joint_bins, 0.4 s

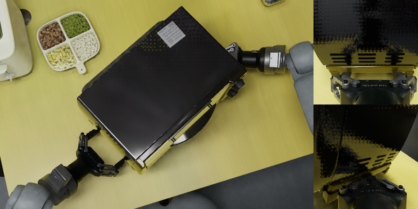R joints -27 62 -21 45 23 36 -65, 538 -66 27, 9 94 -32, 95 2 31, 0. L joints 120 -56 -35 -121 -12 8 25, 282 155 31, 61 -58 -54, -69 -73 -1, 101. Camera 148 35 1146, 21 1 -98, 6 -100 0

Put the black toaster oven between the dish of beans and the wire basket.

122 125 144 130 120 123 129 0 105 136 134 136 124 138 139 252
